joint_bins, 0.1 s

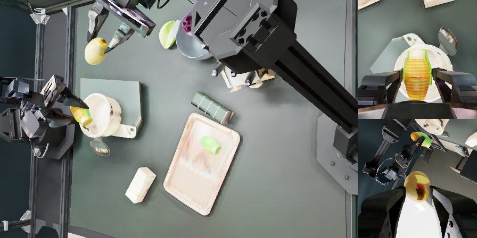R joints -42 24 -7 80 83 43, 172 32 252, -70 70 -13, -57 -66 -48, 33. L joints 19 -24 42 -15 63 72, 39 200 150, -21 -24 -95, -70 71 -2, 41. Camera 0 -500 746, 4 55 -84, 4 -84 -55

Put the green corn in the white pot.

128 131 129 133 131 123 130 127 128 129 129 127 127 168
